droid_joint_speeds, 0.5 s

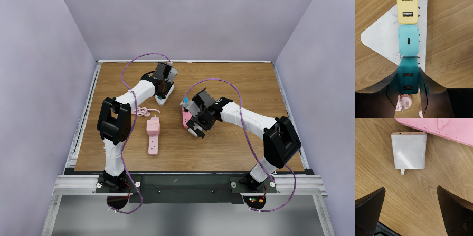R joints 40 93 68 -44 -4 -13, 252 -87 76, 19 26 -95, 81 -59 0, 79. L joints -26 115 92 -31 -9 9, 460 122 85, 57 -11 -82, -46 -86 -20, 25. Camera -155 34 940, 48 0 -88, 0 -100 0

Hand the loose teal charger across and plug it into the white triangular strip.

[0.00, 0.00, 0.00, 0.00, 0.00, 0.00, 0.03, 0.01, 0.00, 0.01, 0.02, 0.00, -0.01, 1.00]
